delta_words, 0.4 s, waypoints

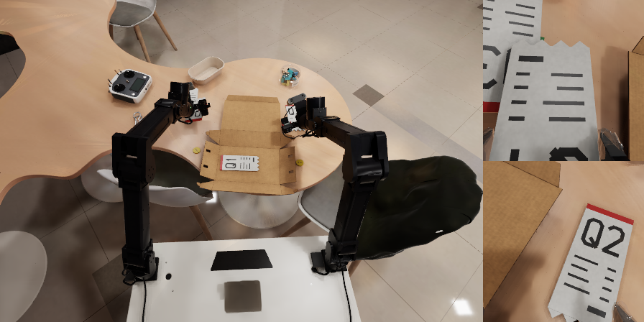R 223 794 694, -23 68 70, 93 -5 35, 86. L -187 774 723, 15 74 66, 98 -21 1, 70. Camera 875, 0 85 53, 100 -1 0

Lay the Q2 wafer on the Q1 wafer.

R right 18 down 17 away 35 tipnear 10 cw 11 open 2 L left 24 down 13 away 42 tipaway 9 ccw 2 tipleft 11 close 7
